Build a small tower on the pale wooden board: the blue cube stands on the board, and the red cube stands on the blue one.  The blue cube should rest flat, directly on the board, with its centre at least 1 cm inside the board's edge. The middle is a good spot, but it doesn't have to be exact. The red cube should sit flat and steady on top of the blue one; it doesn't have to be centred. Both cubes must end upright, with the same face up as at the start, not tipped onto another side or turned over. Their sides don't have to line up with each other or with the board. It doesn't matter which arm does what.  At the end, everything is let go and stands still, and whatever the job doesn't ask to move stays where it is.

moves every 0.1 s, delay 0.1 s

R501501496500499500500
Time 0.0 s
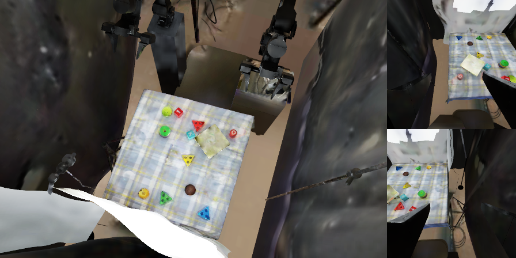C573 R437763402477565427405501531086 L557764362477565428405500531087

R505505485501496500500
R513510470501492500500
R520516456502488500500
R528524446503485500500
R537531440503482500500
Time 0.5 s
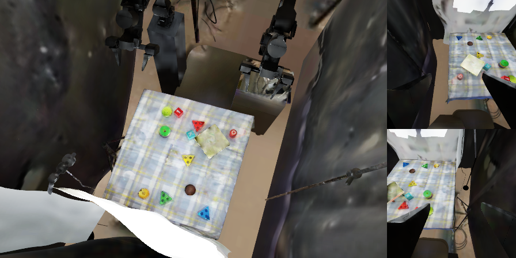C573 R444770386488568427401500516086 L557764362477565428405500531086

R546539438503481500500
R555546439503479500500
R561551445503479500500
R564555453503480500500
R563555461502482500500
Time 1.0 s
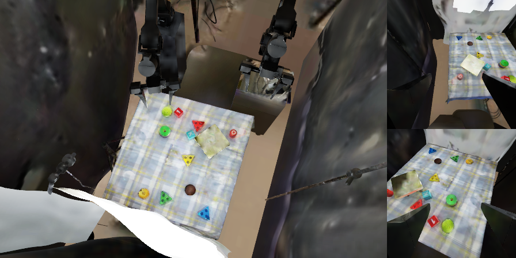C573 R469792360512572431401501485086 L557764362477565428405500531086

R559552471502484500500
R551545480502486501500
R539535488501489501500
R523520493500494500500
R509508497
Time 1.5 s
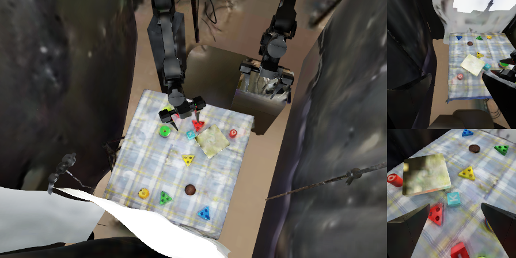C573 R494815350527574439408502461086 L557764362477565428405500531086

hold
hold
hold
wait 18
R500503497498498500460
R501507495497496499460
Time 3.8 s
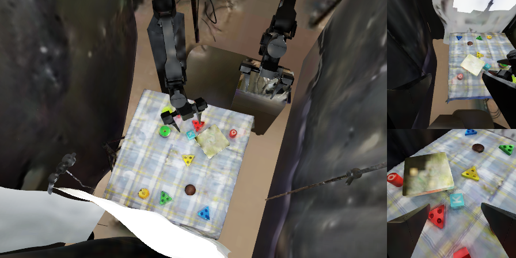C573 R495816349528574439408502460078 L557764362477566428405500531086

R502509494497495499467
R502508495498496499489
R501508496498497499507
R501506496498497499500
R501505497498497499500
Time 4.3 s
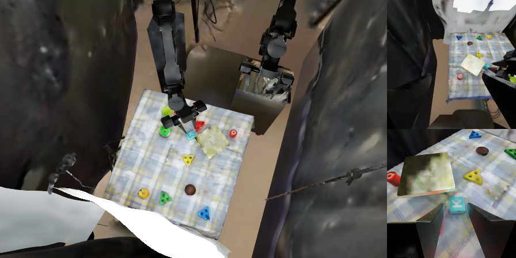C573 R496820346534570437411502454039 L557764362477566428405500531086

R502505497
R502506497
R501505498
R500504497
R500503497
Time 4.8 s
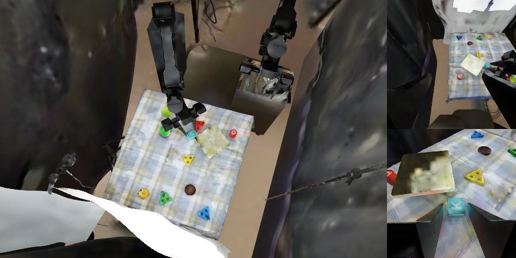C573 R496822345535569437412502453039 L557764362477566428405500531086

R501503497
R501504498
R501503497
R502504497
R501504497
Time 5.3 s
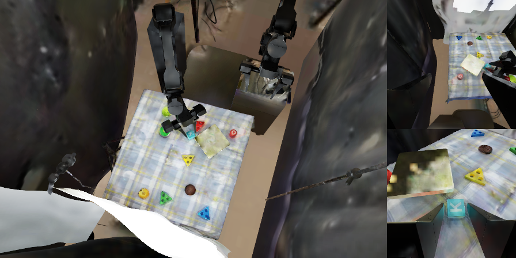C573 R496824343535569437412502453039 L557764362477566428405500531086

R500504497
R500504498
R501503499
R501502499
hold
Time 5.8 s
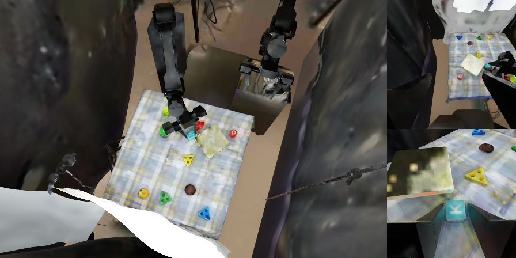C573 R497825342535569437412502453039 L557764362477566428405500531086

hold
hold
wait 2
R500500500500499500461
R500499500499499500461
R500500500500499500474
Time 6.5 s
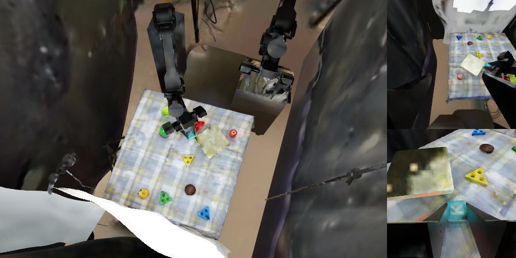C573 R497826342536569437412502452025 L557764362477566428405500531086

R500501501500500500476
R500501501500500500476
R499501501500500500476
R499495501
R500489500
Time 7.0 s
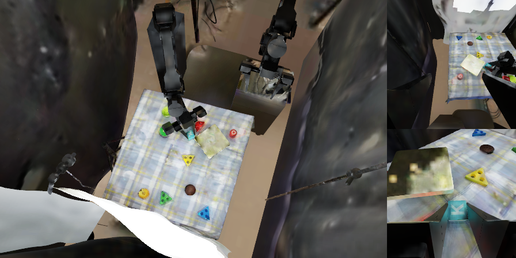C573 R497825342536569437412502452024 L557764362477566428405500531086

R500484500
R500483500
R500485500
R500490500
R500489500
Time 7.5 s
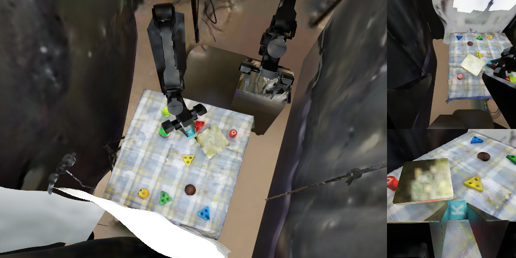C573 R497819342536569437412502452024 L557764362477566428405500531086

R500487501
R500484500
R500484500
R500485501
R500489501
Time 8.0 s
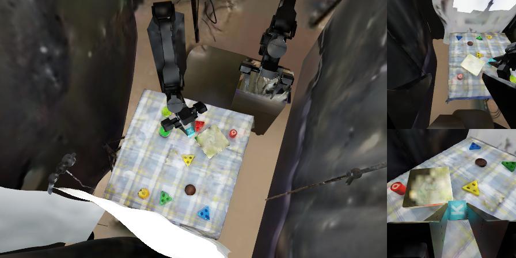C573 R497812342536569437412502452024 L557764362477566428405500531086

R500495500
hold
hold
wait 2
R507500497501502500490
R522497489501505501490
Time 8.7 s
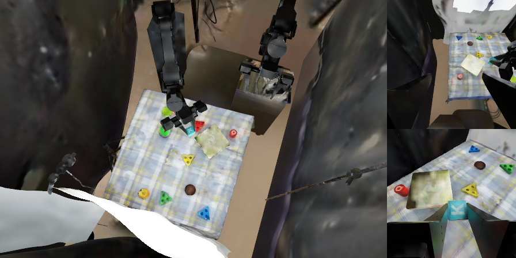C573 R497810342536569437412502452024 L557764362477566428405500531086

R541492482500508500490
R552491482500510500490
R550492486499511499490
R535495492499508500490
R514497497500504500490
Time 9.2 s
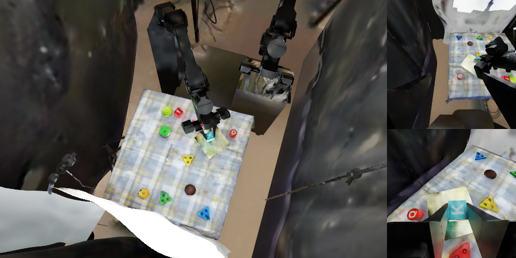C573 R520807335526569432406501466024 L557764362477566428405500531086

hold
hold
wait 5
R500503499
R500505498
R499507498
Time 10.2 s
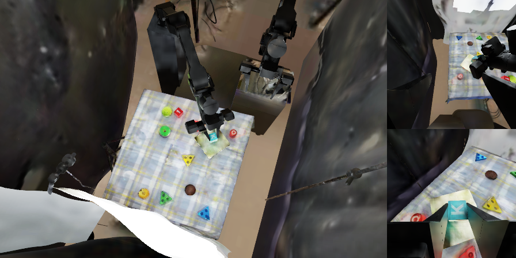C573 R519808334525569432406501467024 L557764362477566428405500531086

R499507499
R500505499
R500505499
R499504500
R500505500
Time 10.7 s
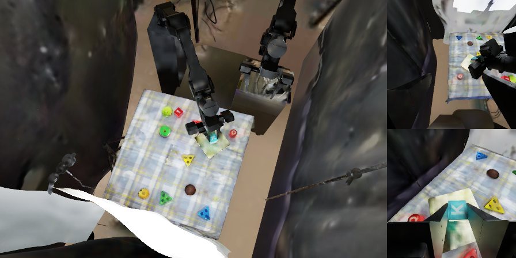C573 R520810333525569432406501467024 L557764362477566428405500531086

R500506499
R500505499
R499506499
R500505499
R500506499
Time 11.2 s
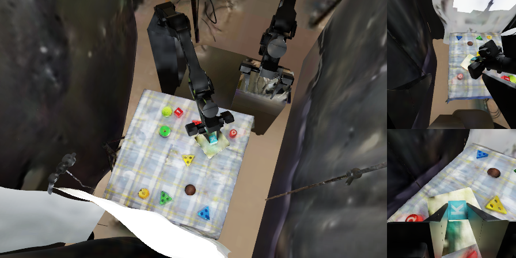C573 R520812333525569432406501467024 L557764362477566428405500531086

R500506499
R500503499
hold
hold
hold
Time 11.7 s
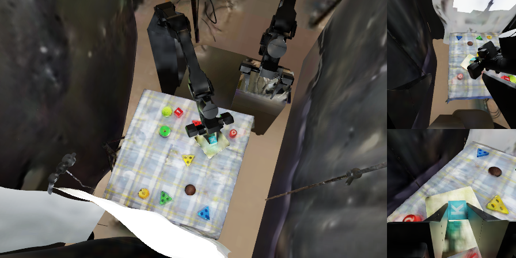C573 R519813333525569432406501467024 L557764362477566428405500531086

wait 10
R499500500500500500530
R499499500500500500530
R499494503500500500528
R498489505499500500507
R498486507
R498485507
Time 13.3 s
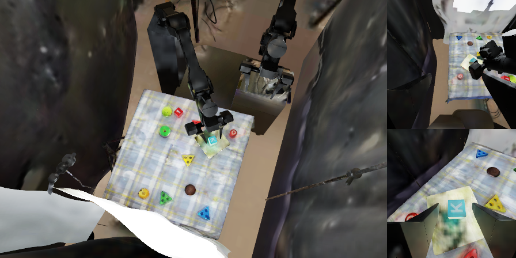C573 R519811334525569432406501467054 L557764362477566428405500531086

R497487507
R497487507
R497487507
R497487507
R499492504
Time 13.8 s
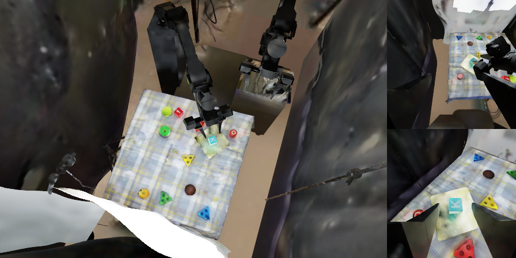C573 R518804337525569432406501467054 L557764362477566428405500531086

R499497501
hold
hold
hold
hold
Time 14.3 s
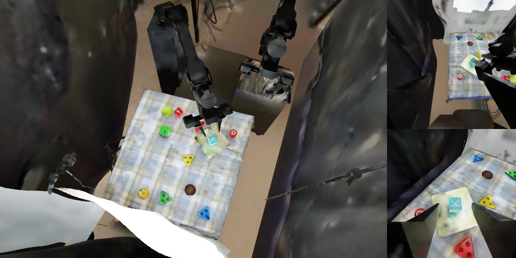C573 R517803338525569432406501467054 L557764362477566428405500531086

R494496500
R481487503500503500500
R460476507500507500500
R441465513499510500500
R427459523499512500500
R418455534499514500500
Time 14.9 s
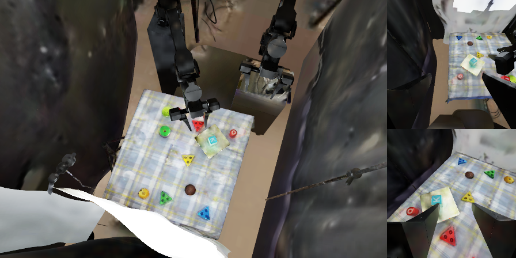C573 R500792342518568429403501476054 L557764362477566428405500531086

R415456545499516500500
R415459555499517500500
R420466564500518500500
R430471570499517500500
R441479572499516500500
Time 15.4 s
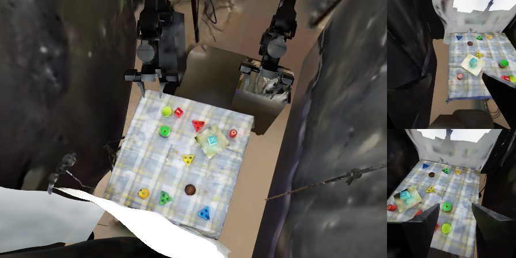C573 R458770367497566425400501505054 L557764362477566428405500531086

R452486569499515500500
R464492563500514500500
R474496553500511500500
R483498540500508500500
R491500524500505500500
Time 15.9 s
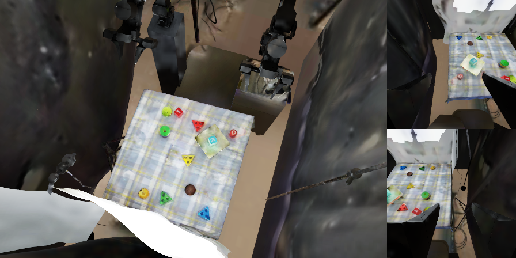C573 R438763398479565427404501528054 L557764362477566428405500531086

R497501509
R499501502
hold
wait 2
L495503497501501500500
L480511491502504500500
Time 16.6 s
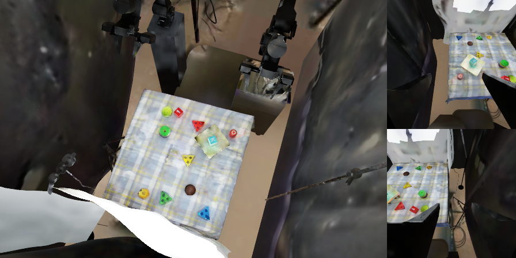C573 R437763402477565427405501531054 L557764362477566428405500531086

L459524484504508499500
L439536481506511498500
L423548485508513497500
L411558494508515497500
L406567505508516496500
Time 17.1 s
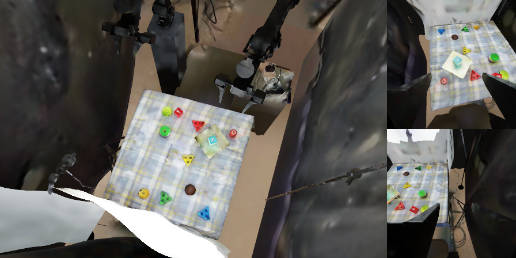C573 R437763402477565427405501531054 L530781356467573440412499547086

L409571517507516495500
L418569527506514495500
L432563532505512495500
L450550530503509496500
L471531520502506498500
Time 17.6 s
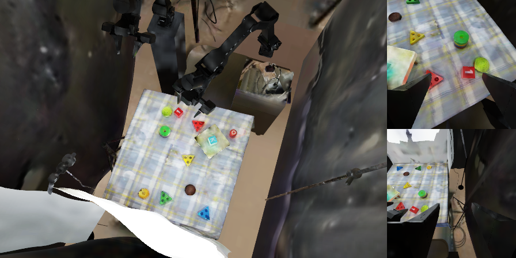C573 R437763402477565427405501531054 L490814367461582458426500567086

L489513508
L498502501
hold
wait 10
L499504499500499500466
L499508497500499500466
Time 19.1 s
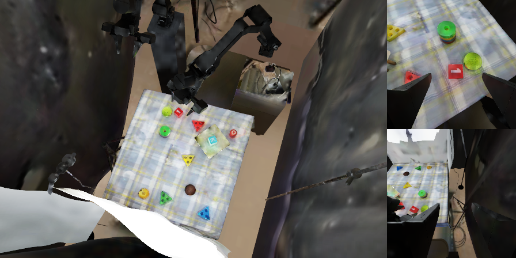C573 R437763402477565427405501531054 L485820371461583460428500570079

L498508497500500500480
L497507498
L497507498500500500505
L497504497
L498503499
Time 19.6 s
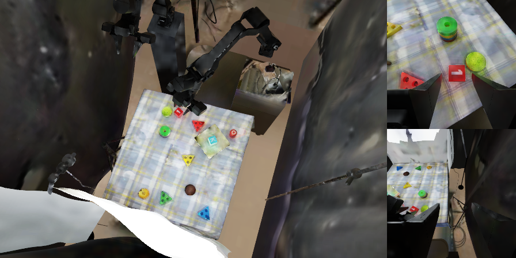C573 R437763402477565427405501531054 L484824370461583460428500569051

L498503499
L499504498
L498504498
L498503498
L498504499
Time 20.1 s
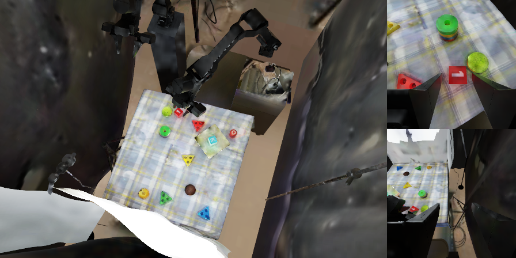C573 R437763402477565427405501531054 L484825369461583460428500569051

L498504499
L498504499
L499504498
L498503498
L498503498
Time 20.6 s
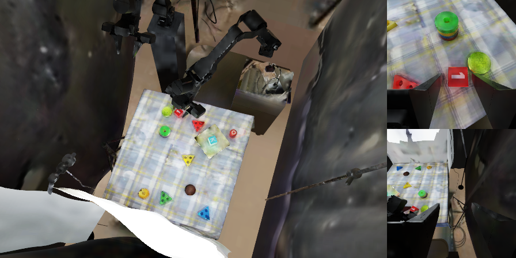C573 R437763402477565427405501531054 L483828368461583459428500569051

L498504499
L499502499
hold
hold
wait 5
L499500500500500500460
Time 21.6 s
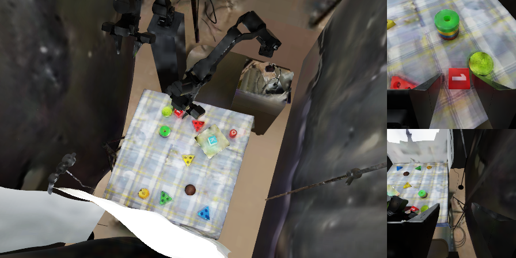C573 R437763402477565427405501531054 L483829368462583459428500569051

L499499500500500500460
L500500500500500500464
L500501500500500500476
L500500500500500500476
L500501500500500500476
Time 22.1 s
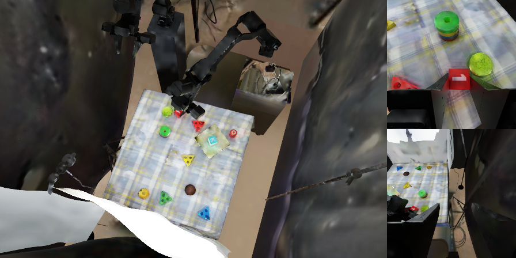C573 R437763402477565427405501531054 L483828368461583459428500569025

L501495501
L501489500
L500485500
L500485499
L500489500
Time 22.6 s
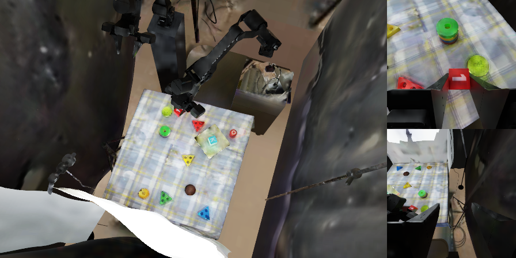C573 R437763402477565427405501531054 L483824368461583459428500569025

L500495500
L500499501
hold
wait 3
L508496492500498500490
L528485473500495500490
